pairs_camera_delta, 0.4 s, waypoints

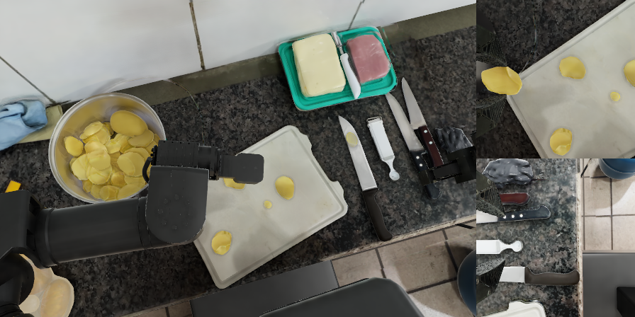R 416 36 808, 0 21 98, -97 25 -5, 56. L -98 48 827, -7 19 98, -5 98 -20, 37. Camera 958, 0 -22 -98

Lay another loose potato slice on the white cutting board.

R: position x=+0 y=+0 z=+0 rotation rx=-0.3 ry=-0.1 rz=+0.0 grip=+1 | L: position x=+98 y=+42 z=+64 rotation rx=-1.1 ry=+4.0 rz=+4.7 grip=-7
